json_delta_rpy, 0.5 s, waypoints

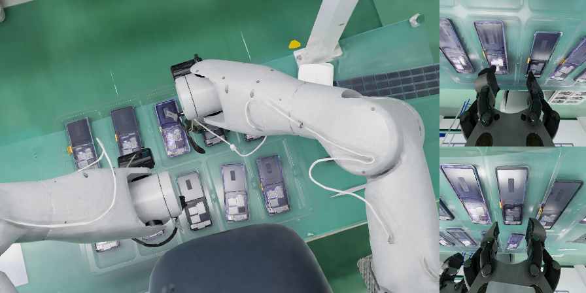R 442 -39 47, -1 0 -100, 13 -99 0, 58. L 279 97 61, 0 0 -100, 12 -99 0, 59. Camera 180 -2 1202, 18 -4 -98, -21 -98 0

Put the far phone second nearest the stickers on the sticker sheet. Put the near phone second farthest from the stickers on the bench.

{"right": {"position": {"x": -0.2, "y": -0.1, "z": 0.0}}, "left": {"position": {"x": -16.9, "y": 33.9, "z": -12.4}, "rotation": {"roll": 0.0, "pitch": 0.5, "yaw": 1.0}, "grip": 0.48}}
